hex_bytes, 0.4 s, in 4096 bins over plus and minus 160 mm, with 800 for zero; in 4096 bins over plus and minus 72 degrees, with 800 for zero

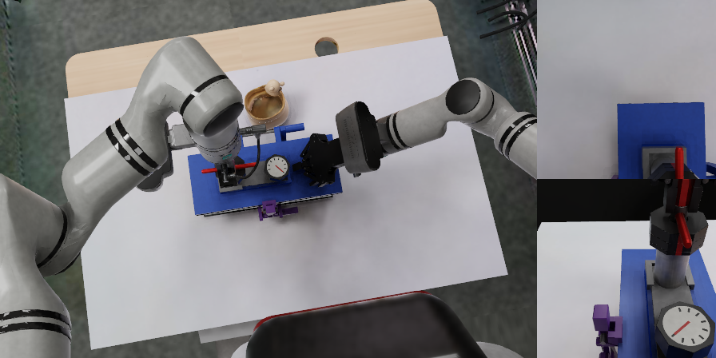R 54 876 181, -69 71 -12, -18 -1 98, 0. L -63 773 162, 0 100 -1, -14 1 99, 14. Camera 984, 0 98 18, 100 0 0

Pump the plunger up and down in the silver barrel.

7F780E7FD800800800FFF7F98057E27FD7FD800FFF
